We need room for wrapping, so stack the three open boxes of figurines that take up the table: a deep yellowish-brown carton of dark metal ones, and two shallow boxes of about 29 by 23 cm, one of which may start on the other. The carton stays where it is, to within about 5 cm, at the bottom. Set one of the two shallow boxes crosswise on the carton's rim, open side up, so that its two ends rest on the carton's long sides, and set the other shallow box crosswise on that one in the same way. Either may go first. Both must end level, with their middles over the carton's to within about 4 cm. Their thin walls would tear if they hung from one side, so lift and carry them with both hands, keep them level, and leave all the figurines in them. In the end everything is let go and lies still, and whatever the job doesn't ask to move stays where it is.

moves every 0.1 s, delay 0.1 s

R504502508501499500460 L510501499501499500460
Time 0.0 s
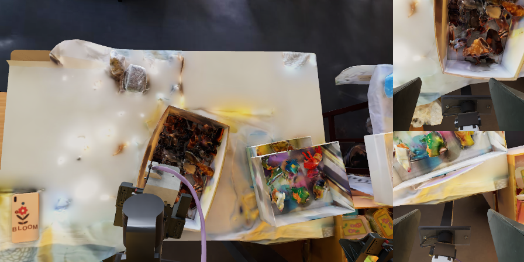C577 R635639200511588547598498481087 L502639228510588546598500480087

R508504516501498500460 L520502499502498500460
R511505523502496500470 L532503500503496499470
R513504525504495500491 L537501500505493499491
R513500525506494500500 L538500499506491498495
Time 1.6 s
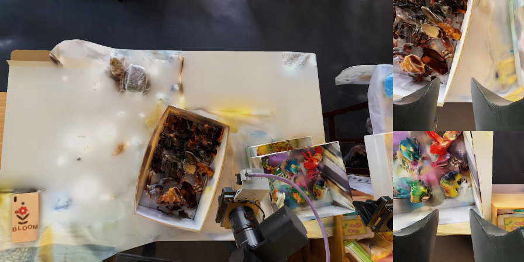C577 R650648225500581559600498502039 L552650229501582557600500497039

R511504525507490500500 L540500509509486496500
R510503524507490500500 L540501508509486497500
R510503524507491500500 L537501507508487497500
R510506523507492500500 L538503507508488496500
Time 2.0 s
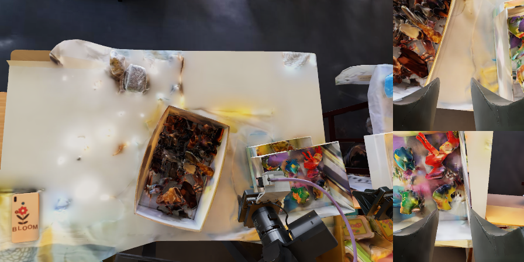C577 R654653233495578562599498511039 L567653229496579561600500507039

R510508522507492500500 L539504508508489496500
R509510520506492501500 L539504508508489496500
R507519516503493502500 L538507508508491496500
R505524512501494503500 L534508508508492496500
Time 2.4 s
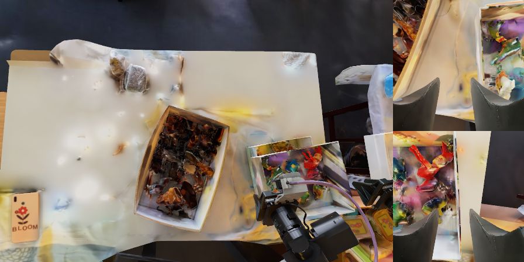C577 R657656238492575566599496516039 L579657230493577563599498513039

R502523507500495503500 L525504506507493497500
R501519505500497503500 L519504506505495497500
R501514504 L515505506505496497500
R501511503 L513506506504497498500
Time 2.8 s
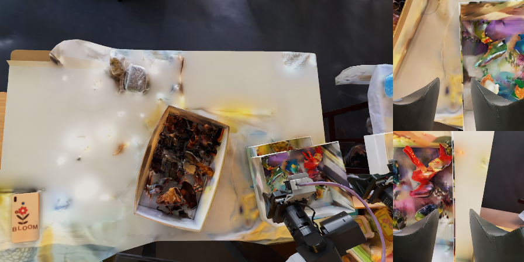C577 R658662241489574566598498519039 L586662230491575565598497517039

R501510502 L513506504504497498500
R501509502 L511505503503498499500
R501508501 L508502503504498498500
R501508501501499501500 L506500502504498497500
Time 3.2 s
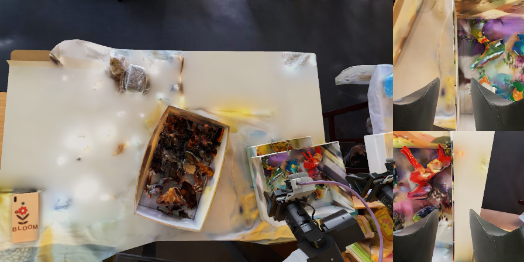C577 R658664241489574566598498519039 L589665230490575565598496518039

R500504501 L503499502504498498500
R499498500 L499497501
R498493500502499500500 L499492502503499498500
R498492501 L499491502503499498500
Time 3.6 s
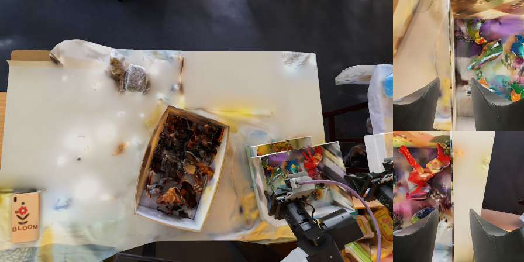C577 R658665242489574566598498519039 L590667231491575566598496519039

R498493501 L498491502502499498500
R498493501 L498491501502499498500
R499493500 L499491501503499498500
R499493500 L499491501503499498500
R498493501 L498491501502499498500
R498493501 L498491501502499498500
R498493501 L498491502503499498500
R499493500 L498491502503499498500
R499493500 L498491501502499498500
R498493501 L498490501502499498500
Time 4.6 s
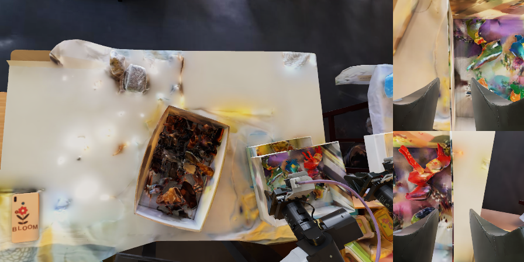C577 R658665242489574566598498519039 L590667231491575566598496519039

R498493501 L498490501503499498500
R498493501 L498489501503499498500
R499493500 L498490501503499498500
R498506499501499500500 L497502501501499500500
R496519498500499500500 L496515500500500501500
R494530497 L495524500500499502500
R494530496499499501500 L493524499500499502500
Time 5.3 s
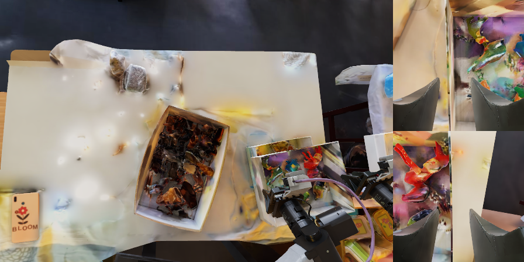C577 R659671242488575565598498519039 L590673231489575565598498519039

R495522497 L494514500
R495516498 L494507501502499499500
R495509498501499500500 L495497501503499498500
R494503498 L496493501502499498500
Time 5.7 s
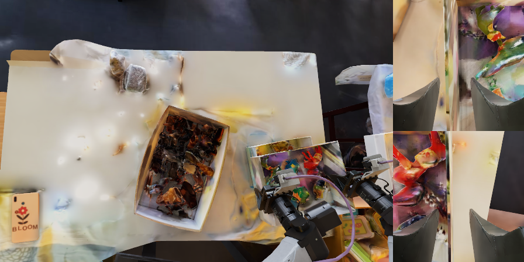C577 R658682241487576564598500520039 L589683231486576564598502519039

R497496500502499500477 L498494500501499499477
R499494500502500500477 L500495500501500499477
R499494500501500500471 L501495500501500499471
R499494500501500500483 L500495500501500499483
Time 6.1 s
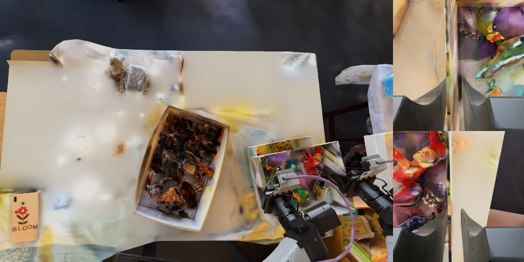C577 R658682241487576564598500520011 L589683231487576564598501519011

R499494500501500499495 L499495500501500500495
R501494501 L499496500
R501494501 L499496500
R500494501 L499496500
R498476504504499498498 L497481503502501500497
R496458507507498498498 L495466506504500500497
R491447507507499497498 L492451507505501498497
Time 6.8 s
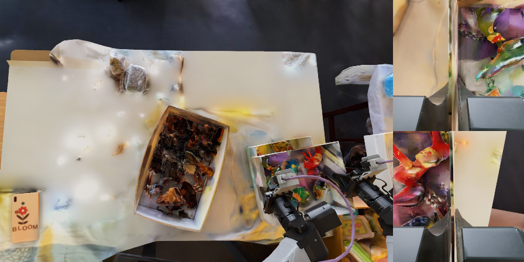C577 R657681240486577562598503519003 L589681230487577562598500521004

R488438510510499496498 L488443510508501497497
R480436512511499495498 L477449511507502499498
R472434509511500496498 L468452509506503501498
R463439505510501497498 L459452511506505501498
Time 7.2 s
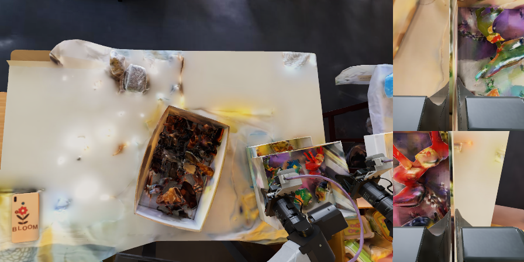C577 R654675241486578561598503518003 L586674231487578562598500521003

R459444502510503496498 L456453512507506500498
R459450499509503497498 L456456513507507500498
R458457498509504497498 L455461512506507501498
R458462498508504497498 L455467511506508501498
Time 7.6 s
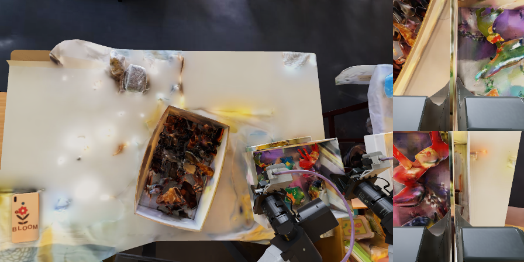C577 R641667242489577563599504513003 L572665235490577563599500517003

R459464498509505497498 L455470511506508501498
R458466497509505497498 L454472511506509502498
R458467495509506497498 L454472511506510502498
R459468495509506497498 L455474511506510501498
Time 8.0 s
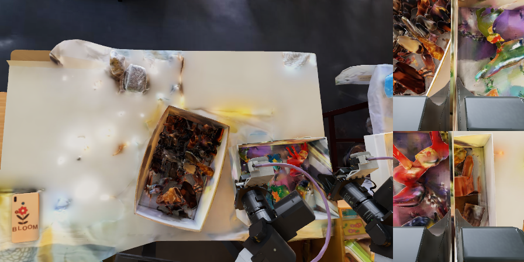C577 R629664242492577563600504508003 L559663239493577563599500512003

R459469495508506497498 L455476511506510501498
R459471494508507497498 L456477511506510501498
R460472494509507497498 L457478511506511501498
R460474494508508497498 L458479511506511502498
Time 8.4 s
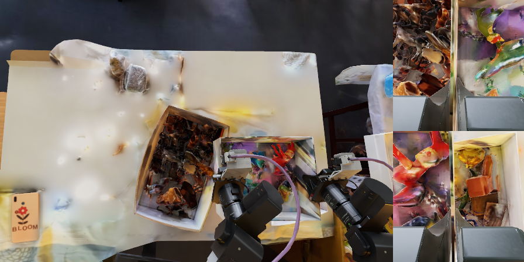C577 R614663241496577563600504501003 L545662243497577563600499505003

R460473495508508497498 L458479511506511501498
R461473495508508496498 L460479511507512501498
R462475496507508496498 L461480511507512501498
R462475499508508496498 L462479511507511501498
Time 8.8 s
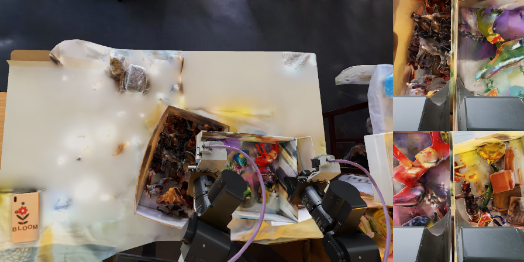C577 R597663240502578562600504492003 L529662248503578562600500496003

R463476502508507496498 L463478511508511501498
R461478504508507496498 L462479514508510501498
R460480503507507496498 L462480515508510501498
R461480502507507496498 L464480517508510502498
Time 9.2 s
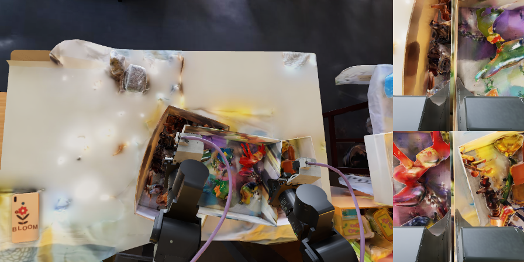C577 R585662239506578563599503487003 L517661251508578562599499490003

R462480502507507496498 L464480517507510502498
R462481503508507496498 L464481517507510502498
R461481504508507497498 L464480518507510502498
R464483505509506497498 L466484516507509502498
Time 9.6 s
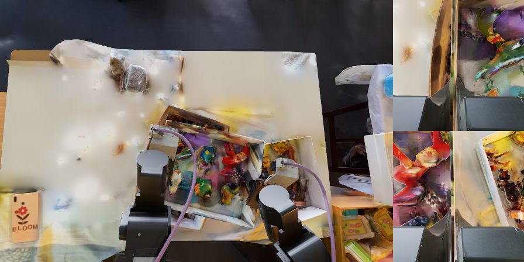C577 R569662238511579561598501480003 L502663254512579560599497484003

R467485506510505497498 L469490516508509502498
R476496506509504496498 L477497513507507502498
R485502506508503496498 L485500511507507502498
R493502505506502495498 L492500508506505502498
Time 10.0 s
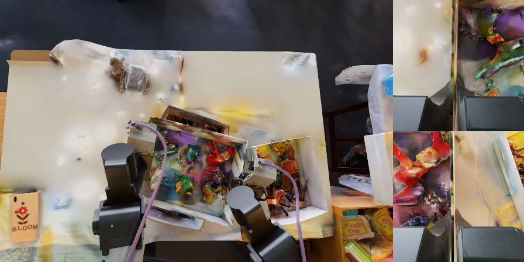C577 R559665239513578562597502478003 L493665257514579560598497481003

R497506504506501495498 L494504506506504502498
R498507504506501496498 L495505506506504502498
R500504503505501496498 L496502504505504502498
R502499501506501496498 L498498504506504502498
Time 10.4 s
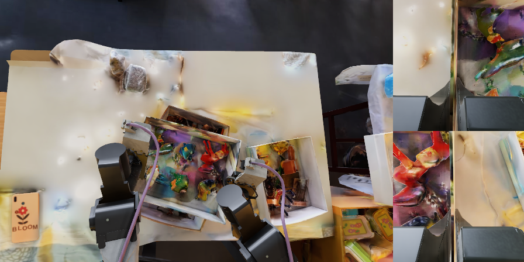C577 R556671239514577562597501477003 L490671257515579560598497480003

R502496503507501497498 L499496505506504502498
R503494502507501497498 L500495505506504502498
R504491500506501497498 L501496503505504502498
R505490499506500497498 L501497502505504502498
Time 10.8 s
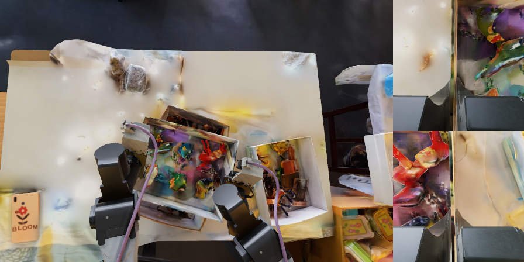C577 R556673240514576563597502476003 L489673258515577562598497480003

R506493498503499497498 L502497500503503502498
R506496498501499496498 L503498499501502502498
R506497498500499496498 L503497499501502502498
R506497498500499496498 L503497499501502502498
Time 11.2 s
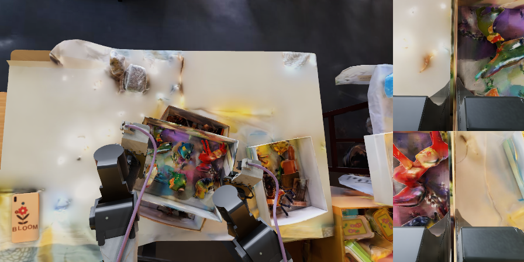C577 R556673240514575564597502476003 L489673258515577562598498480003

R506497498500499496498 L503497499501502502498
R506497498500499496498 L503497499501502502498
R506497498500499496498 L503497499501502502498
R506497498500499496498 L503497499501502502498
R505496499501499497498 L503497499501502502498
R505496499501499497498 L503497499501502502498
R505497499501499497498 L503497499
R505496499501499497498 L503498499
R505497499501499497498 L503497499
R505497499501499497498 L502498499
R505497499501499497498 L502498500
R505497499501499497498 L502498500
R505497499501499497538 L502498499501502501537
R505497499501499497538 L502498499501502501537
R502496500501500499524 L501497500501501500525
R499496501 L499496500
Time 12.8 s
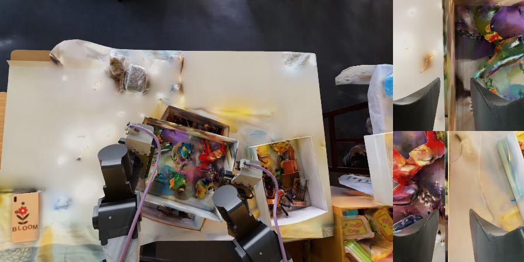C577 R558674239517575564598496479040 L490674258514577562597500477039

R497496501501502503500 L499496500
R496496501502502504500 L499496500
R493488503501503505500 L497485501500498498500
R491480504499503506500 L496475503499497498500
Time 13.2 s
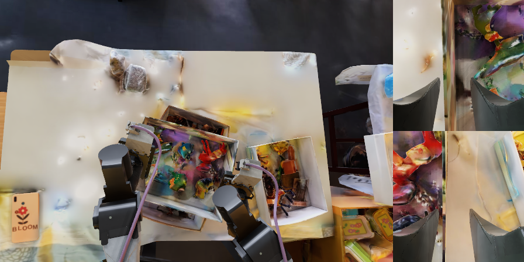C577 R558674239518576563598494480039 L490674257514578561597500477039

R489464506501503507500 L495458507502497498500
R486459510502503508500 L494448514504497498500
R493470509501503507500 L501456511504497498500
R498480509500503506500 L506464509504497498500
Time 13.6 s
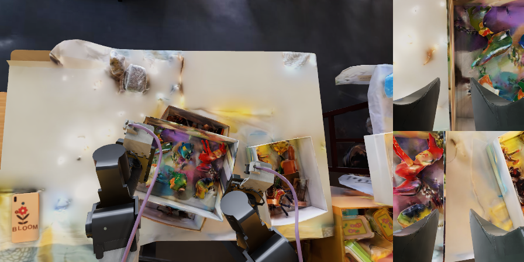C577 R559658238517575564598496480039 L490660257514578560597500477039

R505491506500502506500 L516471502503497498500
R510496508500501507500 L521471499504496498500
R519500507500500507500 L528477496504494497500
R525497503501499507500 L533480493505492497500
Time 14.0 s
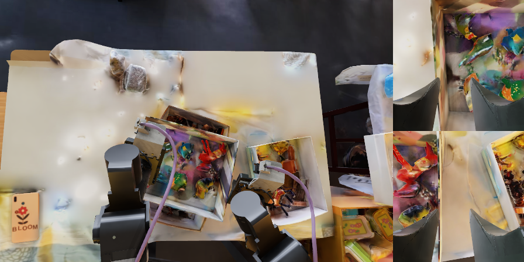C577 R564656239517575563598495479039 L499656255515579560597502474039

R526494502502498507500 L534483491504491497500
R527496501502496507500 L534488491503489497500
R526500502501495507500 L533492493503488497500
R525503501500495506500 L531492495503487497500
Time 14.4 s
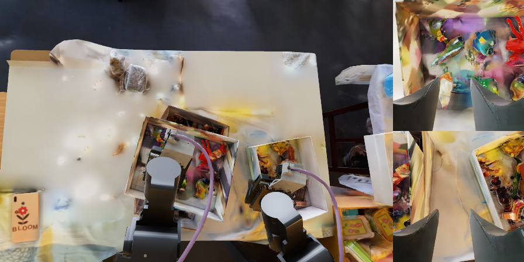C577 R576654239515573566598498480039 L513651251514577563597503475039

R523503502501494507500 L531488496504486497500
R522504502501493507500 L531485498505486496500
R522503502501493507500 L531482499506486496500
R522503502502492507500 L531484500506485496500
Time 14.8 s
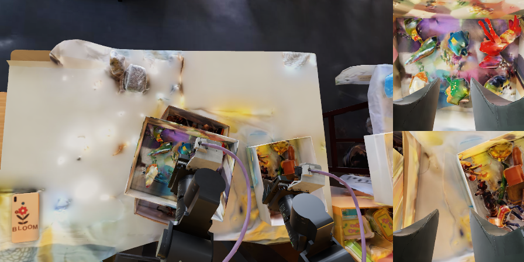C577 R586655238512573568599499483039 L525651248511576564597505478039

R521503503502492507500 L533487502506485497500
R520503502502492507500 L532493504504485497500
R520503503502491507500 L532497505504485498500
R520504503502491508500 L533497504504485497500
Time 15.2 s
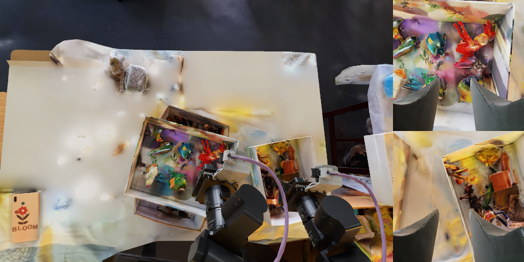C577 R597657238508571570599500488039 L538649245507573568598506483039

R520504503502490508500 L534494503506485497500
R519504503503490508500 L535493503507485496500
R519504504504489508500 L536495503507484496500
R518503504504490508500 L535497503507484496500
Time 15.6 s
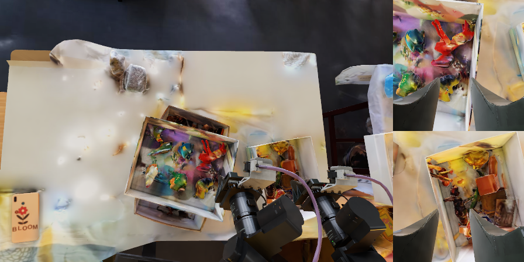C577 R609659238504570571600502493039 L552649241502571570599508489039

R519506504503489508500 L536500504507485496500
R518508505503489508500 L537501504507485496500
R518510505503489508500 L537502504507485496500
R518513506502489509500 L537506504508485495500
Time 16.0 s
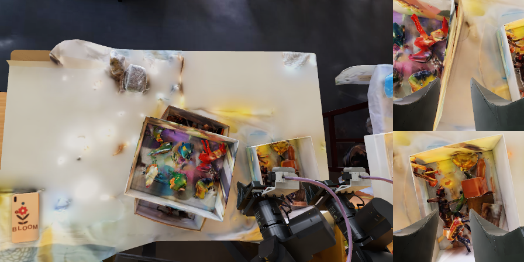C577 R620661238498569573600504499039 L565651237496569572599510496039

R519517507501490509500 L537509504508486495500
R519521508500490509500 L535510504508486495500
R518525508500490509500 L535514504508487495500
R519523507501490510500 L534518505508487495500
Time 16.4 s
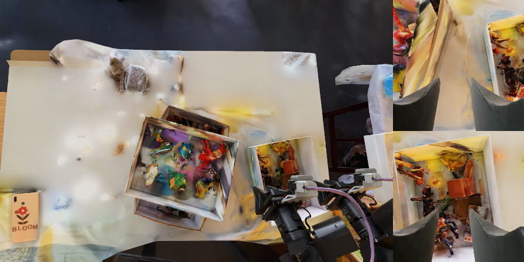C577 R632665237492568573600506506039 L579655234490565575599511503039

R519520507502490510500 L533521504507488495500
R517520507503491509500 L529526506507488495500
R516521507503491509500 L527530506506489494500
R514521506503492509500 L524531506506490495500
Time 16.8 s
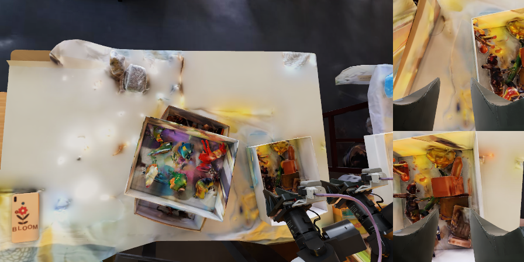C577 R640670237487566574599507510039 L588663231486563577599511508039

R514524506502493509500 L520534507506491495500
R512527506502493509500 L517538507506491496500
R511528505502494509500 L510542505504491498500
R508530504501495509500 L505547505503492500500
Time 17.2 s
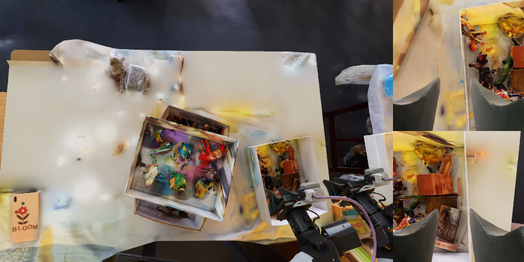C577 R648676237484565574599508515039 L595673230485560578599508513039

R504529504501496509500 L503546505502494500500
R500524504501496508500 L500535506502495500500
R497523503501497508500 L499529506502495500500
R497521504501498508500 L498527507502495499500
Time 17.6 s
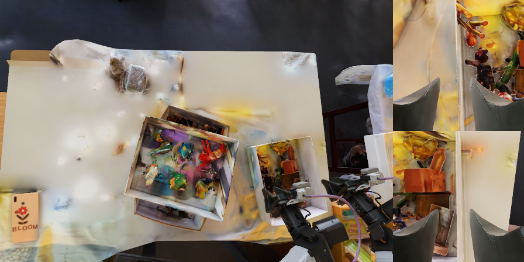C577 R651683237481564574598508518039 L596684230483560579599508515039

R496518503500499509500 L498525506501495499500
R495517502500499509500 L497522506501496500500
R495514503500499509500 L498518506501496500500
R495504504501499506500 L498508506501497499500
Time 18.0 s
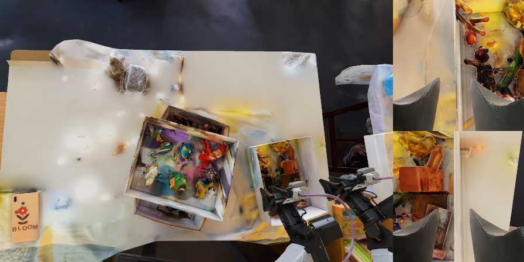C577 R652686237481564574598508518039 L596688230483559579599508515039

R496495506503499504500 L499498507501497497500
R496494506503499504500 L499498507501497497500
R496495506503499505500 L499498507501497497500
R497495506503499505500 L499498507501497497500
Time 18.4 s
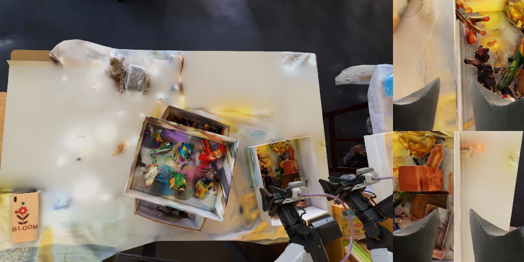C577 R652686237481564574598508519039 L596688230483559579599508515039

R496495506502499505500 L499499507501497497500
R496495506502500505500 L499498506501497498500
R496495506503500505500 L501499504501498498500
R496495506502500505500 L501498504501498497500
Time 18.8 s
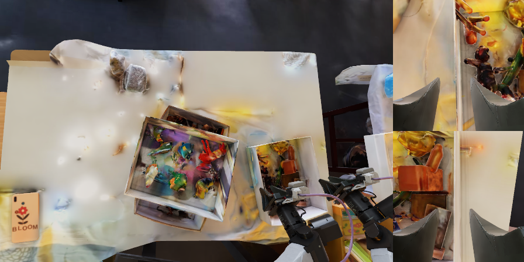C577 R652686237481564574598508519039 L596688230483559579599508515039

R496495505502500505500 L501498505501498497500
R497495506502500505500 L501498504501498498500
R497495506502500505500 L501499504501498498500
R497495506502500505500 L501498504501498498500
R497495506502500505500 L501498505501498498500
R497495506503500505500 L501498505501498498500
R497494506503500505500 L501498505501498498500
R497495505502500505500 L501498504501498498500
R497495505502500504500 L501498504501498498500
R498496505502500504500 L501499504501498498500
R498496505502500504500 L501499504501498498500
